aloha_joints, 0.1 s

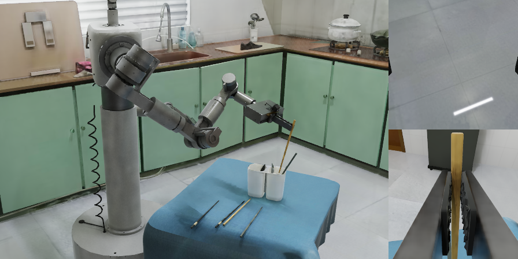R joints 142 -95 -118 -75 -57 102 56, 618 -417 328, 47 -84 -27, -87 -50 6, 6. L joints -81 -89 104 -96 19 41 -21, 565 427 -18, 75 2 -66, -1 -100 -4, 94. Torso joints 87. Base. Camera -249 -1911 930, 28 90 -34, 95 -30 0
[-1.420, -1.552, 1.812, -1.677, 0.325, 0.716, -0.365, 1.00, 2.474, -1.653, -2.052, -1.314, -0.995, 1.784, 0.971, 0.06, 0.087, 0.000, 0.000, 0.000]

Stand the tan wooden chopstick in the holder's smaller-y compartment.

[-1.420, -1.552, 1.812, -1.677, 0.325, 0.716, -0.365, 1.00, 2.461, -1.653, -2.059, -1.301, -0.995, 1.778, 0.995, 0.00, 0.087, 0.000, 0.000, 0.000]
